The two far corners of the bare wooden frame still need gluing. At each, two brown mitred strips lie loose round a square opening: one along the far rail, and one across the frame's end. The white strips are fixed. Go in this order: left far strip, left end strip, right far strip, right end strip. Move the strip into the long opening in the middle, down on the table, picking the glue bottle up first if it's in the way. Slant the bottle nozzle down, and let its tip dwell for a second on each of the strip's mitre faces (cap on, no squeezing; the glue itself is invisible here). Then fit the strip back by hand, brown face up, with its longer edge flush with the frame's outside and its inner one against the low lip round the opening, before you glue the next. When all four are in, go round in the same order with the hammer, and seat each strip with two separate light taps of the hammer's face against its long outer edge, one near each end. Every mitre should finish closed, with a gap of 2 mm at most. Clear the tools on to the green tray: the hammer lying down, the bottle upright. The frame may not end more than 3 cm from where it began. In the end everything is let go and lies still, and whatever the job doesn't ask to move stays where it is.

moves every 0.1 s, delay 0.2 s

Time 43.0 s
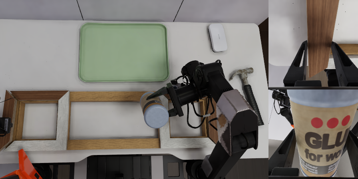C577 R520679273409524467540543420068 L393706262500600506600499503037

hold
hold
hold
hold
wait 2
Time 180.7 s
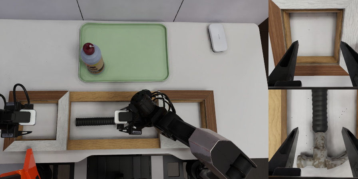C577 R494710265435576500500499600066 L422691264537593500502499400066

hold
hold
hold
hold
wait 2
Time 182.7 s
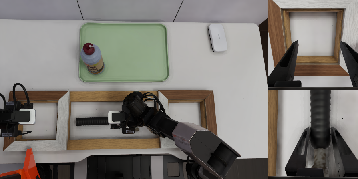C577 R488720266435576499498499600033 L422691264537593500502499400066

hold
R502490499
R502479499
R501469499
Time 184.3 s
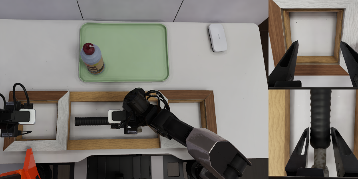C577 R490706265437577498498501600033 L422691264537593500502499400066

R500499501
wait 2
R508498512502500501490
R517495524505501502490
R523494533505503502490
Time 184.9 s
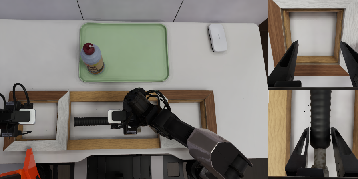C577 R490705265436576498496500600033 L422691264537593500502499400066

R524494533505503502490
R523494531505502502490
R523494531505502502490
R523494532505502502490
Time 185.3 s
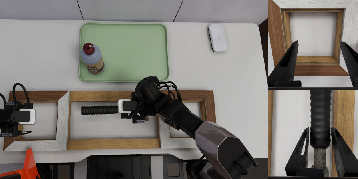C577 R496703275434575503497493600033 L422691264537593500502499400066

R522496532505503502490
R522497532505503501490
R523498531505502501490
R522497531505502501490
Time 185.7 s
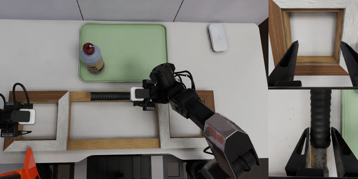C577 R504700287431572510499485599033 L422691264537593500502499400066

R523498531505502501490
R523498531505502501490
R523498532505503500490
R523510527505503500490
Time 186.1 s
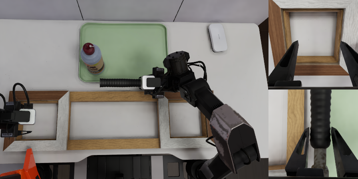C577 R512698299430569518500476597033 L422691264537593500502499400066

R522522522505502501490
R518526514503502500490
R512530502
R505531494
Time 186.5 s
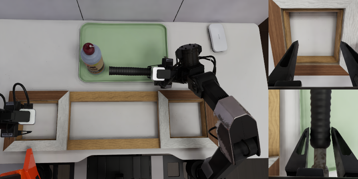C577 R522700311430566527504465594033 L422691264537593500502499400066

R500524483
R497514476
R496505481
R496499490
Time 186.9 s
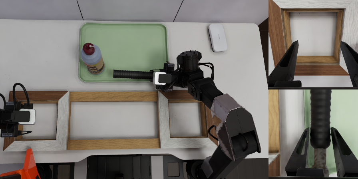C577 R524710309430566528505466594033 L422691264537593500502499400066

R497501504
R498502517
R513504514496498498490
R529506505494497496490
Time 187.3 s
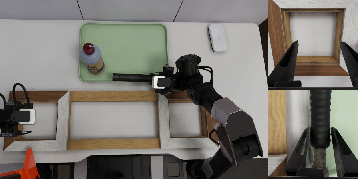C577 R523709308430566528505465593033 L422691264537593500502499400066

R529507500493500497490
R529504500494500499490
R532503497493497499490
R534504497492498499490
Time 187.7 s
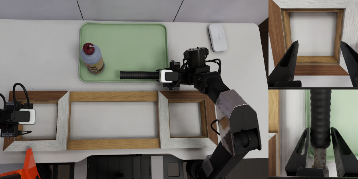C577 R531710310432570523501469595033 L422691264537593500502499400066

R536505500492500501490
R536505497492499503490
R533506497492500503490
R530506498492501503490
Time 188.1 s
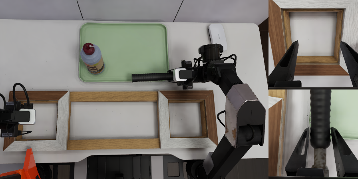C577 R544710309431571514494475597033 L422691264537593500502499400066

R527506497493500504490
R515507487494500504490
R503509478495501502490
R495506479496501501490
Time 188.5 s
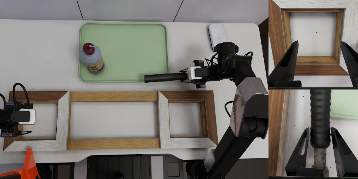C577 R556710309429570510494480598033 L422691264537593500502499400066

R495501485
R496499504
R497500517497500501490
R503483515497504501490
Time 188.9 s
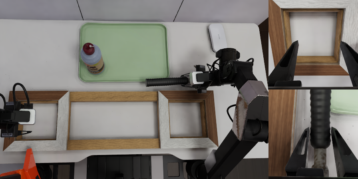C577 R556712305429570510495481598033 L422691264537593500502499400066

R509466506496509500490
R516469491497515498490
R522480485499519497490
R524492476498520497490
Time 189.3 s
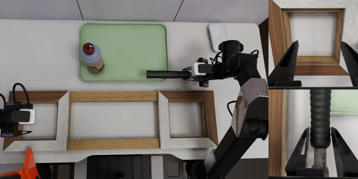C577 R557704310430570514503484599033 L422691264537593500502499400066

R522496474498520497490
R522496475499520497490
R521496475500520497490
R521496476500520498490
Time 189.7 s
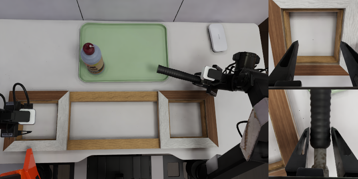C577 R567702304440574530530486594033 L422691264537593500502499400066

R521497476500520498490
R522498477500520498490
R521498478501520499490
R521498478501521499490
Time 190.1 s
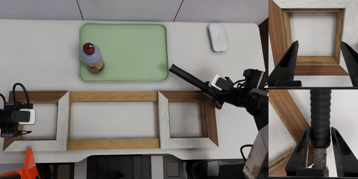C577 R575701296453576545555486582033 L422691264537593500502499400066

R521499478502521499490
R521499479502521500490
R521499479502520500490
R522499479503520499490
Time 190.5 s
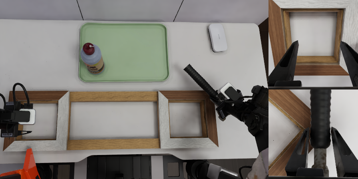C577 R583701290467576556575485565033 L422691264537593500502499400066

R522500479503521500490
R521500480504521500490
R521500480504521500490
R518507482504518500490
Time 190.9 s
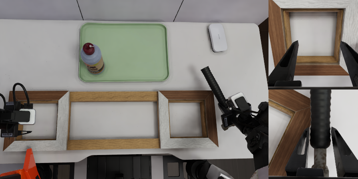C577 R592701283483574565590485541033 L422691264537593500502499400066

R515513486503514500490
R512516488501512500490
R508512492500508500490
R505510495501504500490
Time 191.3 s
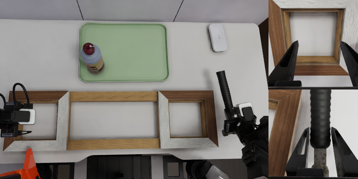C577 R599704276501570571598484515033 L422691264537593500502499400066

R504511498501503500490
R502512498499503500490
R502512498
R502511498499502501490
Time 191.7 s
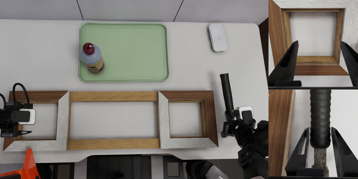C577 R601707275506569572598483508033 L422691264537593500502499400066

R501511498
R501511498
R501509499
R501506499
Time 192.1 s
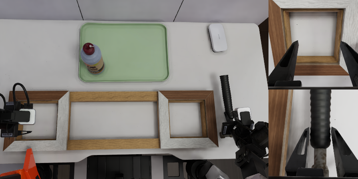C577 R601710274507569572598483507033 L422691264537593500502499400066

R501504499
R501503500
R501502500
R501502500
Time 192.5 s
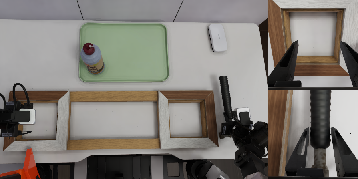C577 R601711274506569572598484507033 L422691264537593500502499400066

R501502500
R501502500
hold
hold
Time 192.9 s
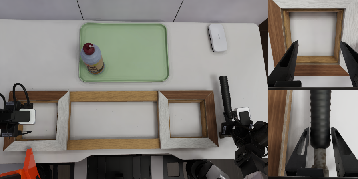C577 R601712274506569572598484507033 L422691264537593500502499400066

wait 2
R491501498500501499490
R481502496
R480501497
R488499499502498499490
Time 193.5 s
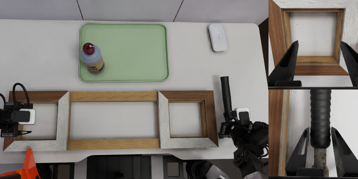C577 R601713273509570571599484503033 L422691264537593500502499400066

R504499499
R516500498501498502490
R517499512501502501490
R512497529502504500490
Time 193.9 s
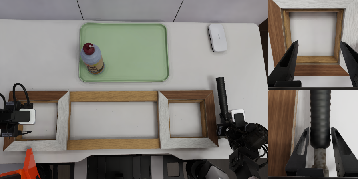C577 R599712273508568572598482506033 L422691264537593500502499400066

R500496529502498499490
R499498530502499499490
R500497534503501500490
R500495536505500499490
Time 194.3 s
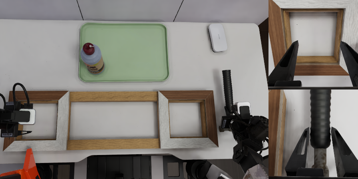C577 R603711281511567574598482501033 L422691264537593500502499400066

R500496536505500499490
R501497537505501500490
R500497534505500500490
R500497531505500500490
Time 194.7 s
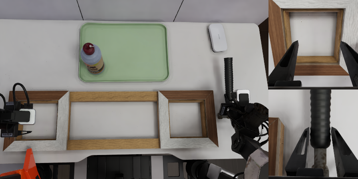C577 R603709294513562578598482497033 L422691264537593500502499400066

R500497530505501501490
R491499519503501500490
R480501506
R480502499
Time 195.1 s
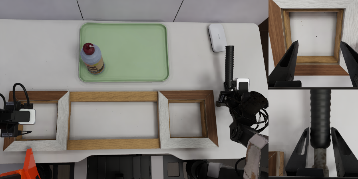C577 R603708305514557581599484494033 L422691264537593500502499400066

R488499499
R505497499
R517498499
R514479500500498500490
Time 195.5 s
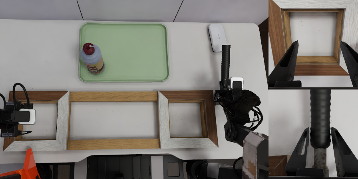C577 R600709305515557581598483493033 L422691264537593500502499400066

R507460503500499500490
R485455511503494500490
R473460516504491499490
R465474514500490500490
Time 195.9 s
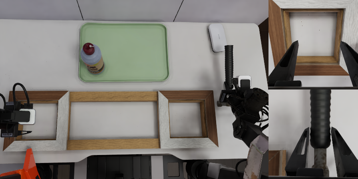C577 R603704305511560579599486497033 L422691264537593500502499400066

R463487512499490501490
R463493513500490501490
R462498513499490501490
R473500510498494500490
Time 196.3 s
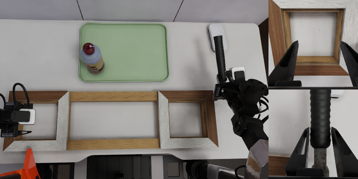C577 R590697309500561580599487510033 L422691264537593500502499400066

R473501510498493500490
R468501511498492500490
R462501513498490501490
R472500510499493501490
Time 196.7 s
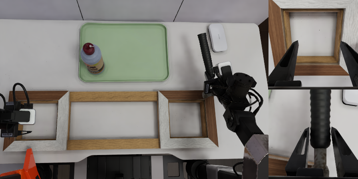C577 R578698313492563577597488520033 L422691264537593500502499400066

R473500510499493501490
R468501511498492500490
R461501513498490500490
R472501510498493500490
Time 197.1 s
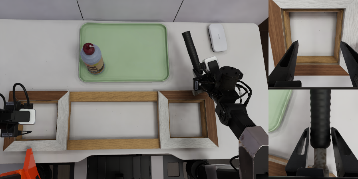C577 R567699316483565574595490530033 L422691264537593500502499400066

R473502510498493500490
R468502511498492501490
R461501513498490501490
R470501508498493500490
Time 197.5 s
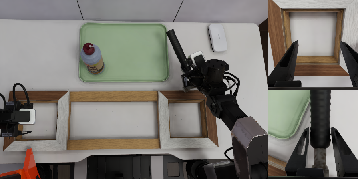C577 R556700319476568569591492540033 L422691264537593500502499400066

R471502509498493500490
R467502510497492500490
R461501513498490500490
R471501508499492501490
